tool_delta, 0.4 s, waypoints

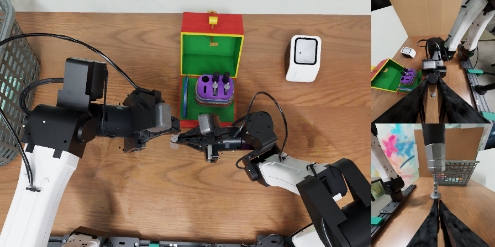R -23 691 215, -100 -1 -4, -4 -3 100, 5. L -28 563 206, 88 46 10, 5 11 -99, 17. Camera 893, -1 94 35, 100 1 0

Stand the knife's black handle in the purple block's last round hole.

R487502501501501497495 L517501492499500499483
